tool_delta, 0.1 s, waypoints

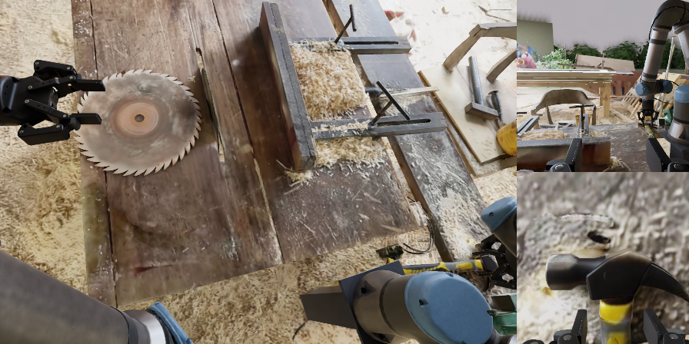R 744 797 92, 0 100 0, 6 0 -100, 52. L -195 443 290, 100 -1 8, 8 0 -100, 58. Camera 724, 13 91 38, 99 -14 0

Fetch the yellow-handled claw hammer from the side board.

R500501510500500500501 L501503509500500500499
